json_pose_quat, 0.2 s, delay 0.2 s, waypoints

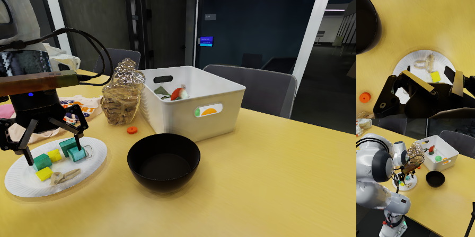R 309 47 72, -11 -23 -97, -89 46 -1, 87. Camera 170 -333 332, 78 42 -47, 48 -88 1
{"arm": {"position": [0.309, 0.047, 0.072], "rotation": [0.105, 0.515, -0.848, 0.070], "gripper": 0.087}}

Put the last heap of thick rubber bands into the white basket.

{"arm": {"position": [0.311, 0.048, 0.018], "rotation": [0.110, 0.514, -0.848, 0.067], "gripper": 0.086}}
